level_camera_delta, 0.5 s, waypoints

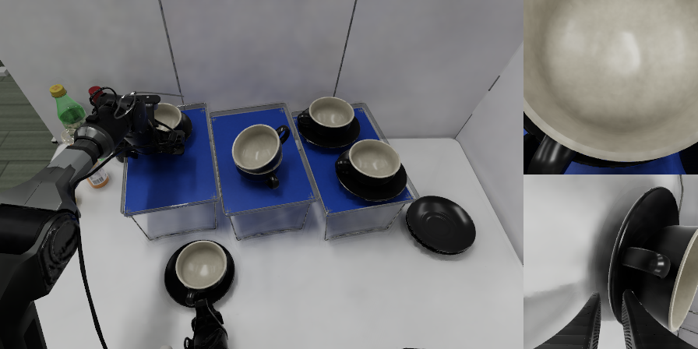R -110 689 187, -21 62 75, -17 -78 60, 15. L -244 578 516, -2 91 41, 100 0 5, 96. Camera 732, 0 79 61, 100 0 0

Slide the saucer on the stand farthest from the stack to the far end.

R500500500500498500499 L488499519500499499501
